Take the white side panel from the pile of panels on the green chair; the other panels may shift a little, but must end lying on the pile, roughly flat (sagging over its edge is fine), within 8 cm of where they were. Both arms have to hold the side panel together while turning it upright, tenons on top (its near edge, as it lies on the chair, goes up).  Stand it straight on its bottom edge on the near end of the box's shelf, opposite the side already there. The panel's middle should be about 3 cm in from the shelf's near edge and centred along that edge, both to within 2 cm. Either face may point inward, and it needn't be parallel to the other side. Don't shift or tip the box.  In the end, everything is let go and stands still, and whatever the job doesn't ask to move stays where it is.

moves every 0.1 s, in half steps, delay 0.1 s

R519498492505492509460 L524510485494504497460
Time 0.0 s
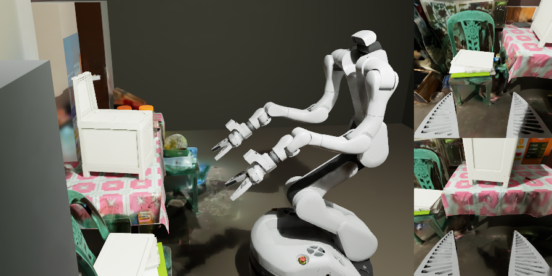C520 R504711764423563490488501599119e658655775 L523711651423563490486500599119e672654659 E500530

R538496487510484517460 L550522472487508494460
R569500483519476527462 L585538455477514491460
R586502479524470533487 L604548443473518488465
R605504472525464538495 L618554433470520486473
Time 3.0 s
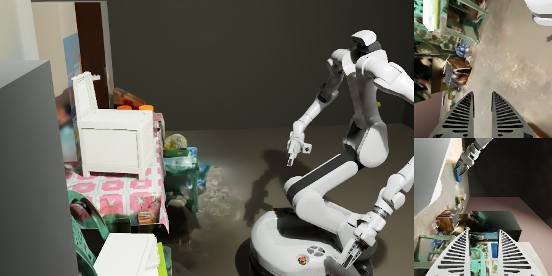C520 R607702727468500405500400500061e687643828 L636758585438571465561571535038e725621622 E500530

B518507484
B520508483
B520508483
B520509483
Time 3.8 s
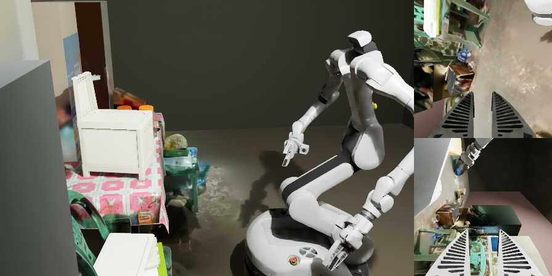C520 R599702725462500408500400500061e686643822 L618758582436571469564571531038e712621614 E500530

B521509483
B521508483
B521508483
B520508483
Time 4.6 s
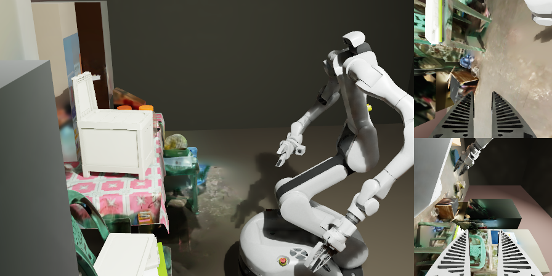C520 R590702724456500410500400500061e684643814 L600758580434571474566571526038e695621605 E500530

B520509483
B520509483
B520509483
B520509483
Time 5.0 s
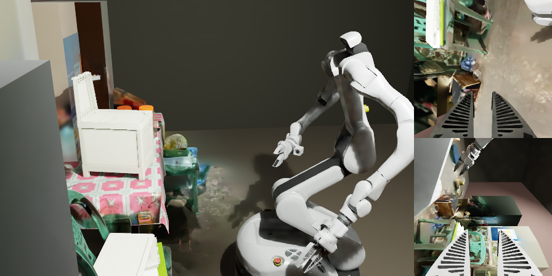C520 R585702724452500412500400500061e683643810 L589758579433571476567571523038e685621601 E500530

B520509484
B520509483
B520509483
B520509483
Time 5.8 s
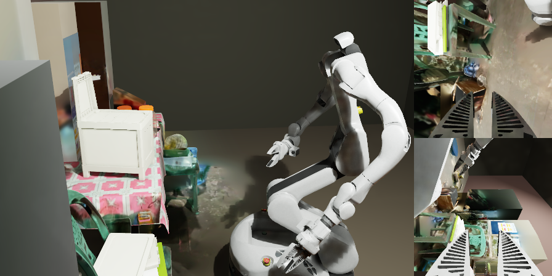C520 R577702724446500416500400500061e680643803 L571758579432571481568571519038e669621594 E500530

B520509483
B520509483
B520509483
B520509483
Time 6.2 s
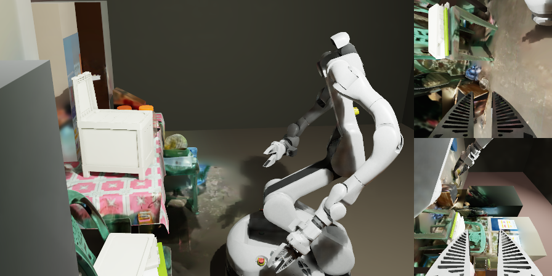C520 R572702724444500417500400500061e678643800 L562758579431571483569571517038e659621591 E500530

B520509483
B520509483
B520509483
B520509483
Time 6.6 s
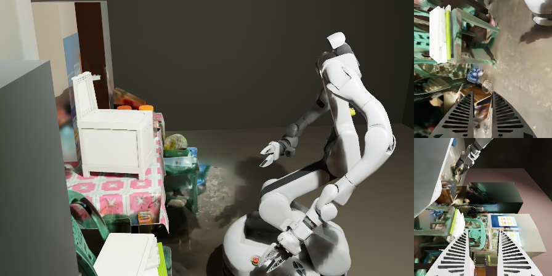C520 R567702724440500420500400500061e676643796 L551758580431571486569571514038e649621588 E500530

B520509483
B520509483
B520509483
B520509483
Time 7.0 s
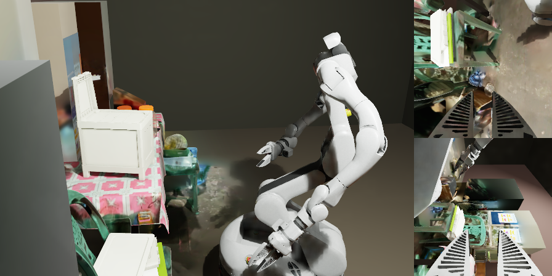C520 R563702725438500422500400500061e674643792 L541758581430571488570571512038e640621586 E500530

B520509483
B520509483
B520509484
B520509484
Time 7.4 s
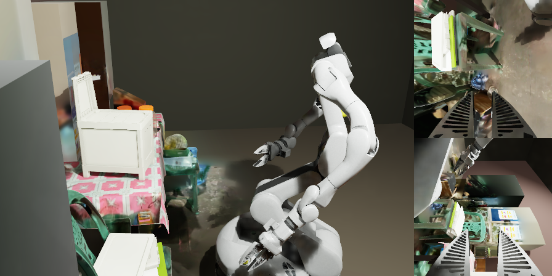C520 R559702725435500424500400500061e672643789 L532758583430571491570571509038e631621584 E500530

B519509483
B519508483
B519508483
B520508483
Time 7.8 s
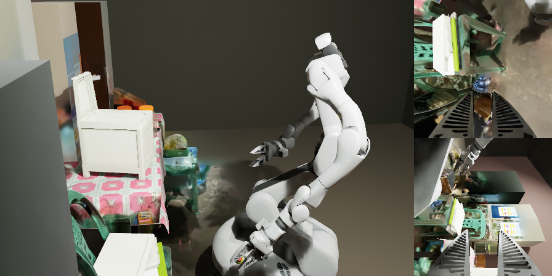C520 R554702726432500426500400500061e670643786 L523758584429571493570571507038e621621582 E500530

B520508483
B520508483
B521508483
B521507483
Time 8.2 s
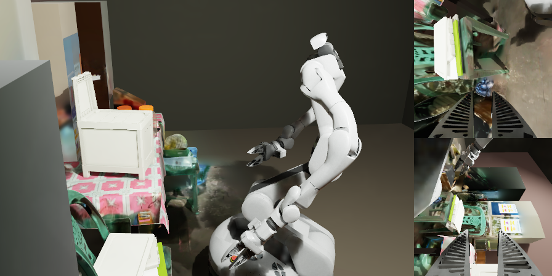C520 R550702726430500429500400500061e668643782 L514758586429571496570571504038e612621580 E500530

B521507483
B521507483
B521507483
B521506483
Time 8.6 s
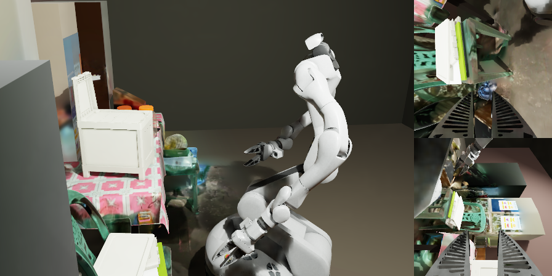C520 R546702727427500431500400500061e665643779 L505758588429571498571571502038e603621579 E500530

B521506483
B521506483
B521506483
B521506483
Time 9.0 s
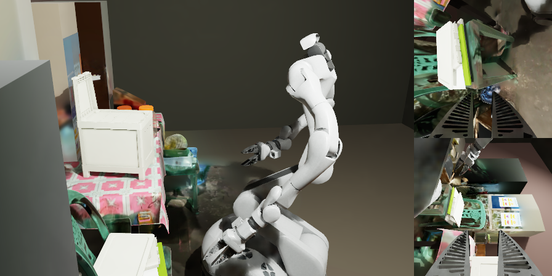C520 R542702728425500434500400500061e663643776 L495758591429571501571571499038e593621578 E500530

B521506483
B521506483
B521506483
B521506483
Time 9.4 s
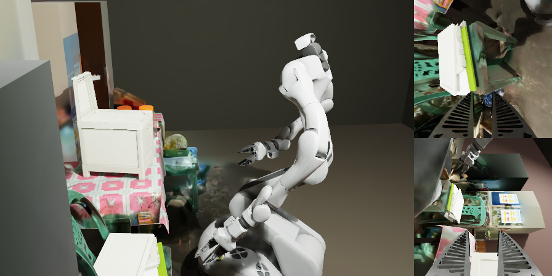C520 R538702730423500436500400500061e661643773 L488758594429571503570571497038e585621578 E500530

B521506483
B521507483
B521507483
B521507483
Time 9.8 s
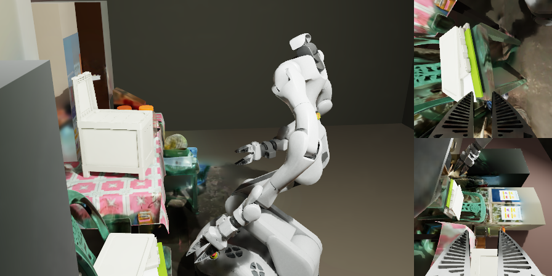C520 R533702731420500439500400500061e658643770 L478758597429571506570571494038e574621578 E500530

B521506483
B521506484
B521506483
B522506483
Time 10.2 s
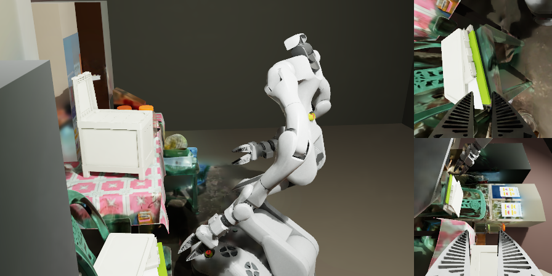C520 R530702733419500442500400500061e655643768 L470758600430571508570571492038e566621578 E500530

B522507483
B522507483
B521507483
B521506483
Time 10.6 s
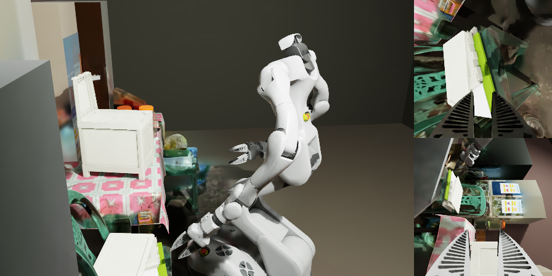C520 R526702734417500445500400500061e652643765 L461758604430571510570571490038e557621579 E500530

B521506483
B521506483
B521506483
B521507483
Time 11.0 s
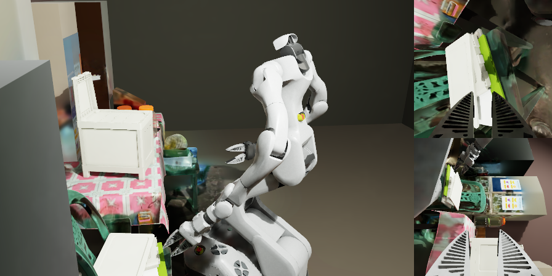C520 R521702737415500448500400500061e649643762 L452758609430571513569571487038e546621580 E500530

B521507483
B521507483
B522507483
B522506483
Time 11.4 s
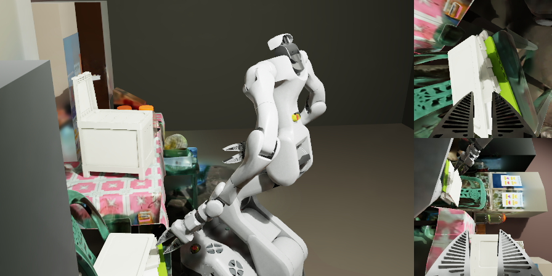C520 R518702738413500451500400500061e646643760 L445758613431571515569571485038e538621581 E500530

B522506483
B522506483
B521507484
B521507484
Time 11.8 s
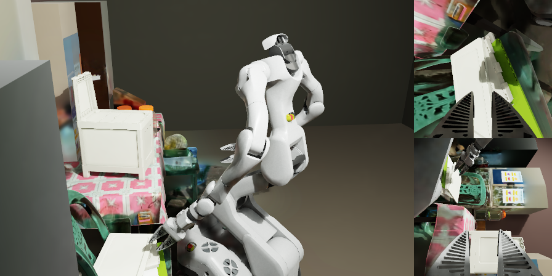C520 R514702741411500454500400500061e643643758 L436758618431571517568571482038e529621583 E500530

B516505488
B512503493
B508502496
hold
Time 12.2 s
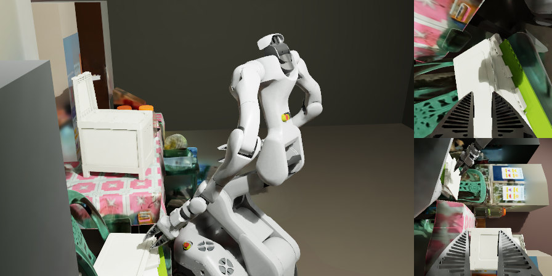C520 R511702742410500456500400500061e641643757 L431758621432571519568571481038e523621584 E500530

hold
hold
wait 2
L508522494501498502500
L517542486503496500500
